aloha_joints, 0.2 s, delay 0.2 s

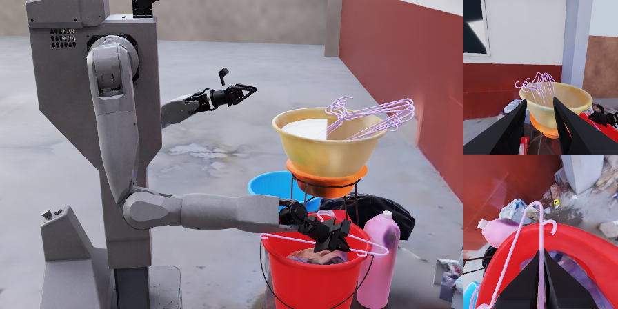R joints -6 -22 -7 80 -65 -32 -17, 677 -449 288, 82 0 -58, -39 -73 -56, 6. L joints -11 28 -18 -137 22 8 -12, 474 95 652, 89 -37 28, -39 -92 2, 45. Torso joints -380. Camera 162 -1767 1090, 12 93 -34, 99 -13 0
[-0.199, 0.488, -0.322, -2.383, 0.377, 0.133, -0.211, 0.50, -0.097, -0.375, -0.119, 1.402, -1.135, -0.553, -0.295, 0.07, -0.380]

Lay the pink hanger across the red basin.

[-0.199, 0.488, -0.322, -2.383, 0.377, 0.133, -0.211, 0.52, -0.100, -0.376, -0.118, 1.397, -1.134, -0.549, -0.289, 0.26, -0.380]
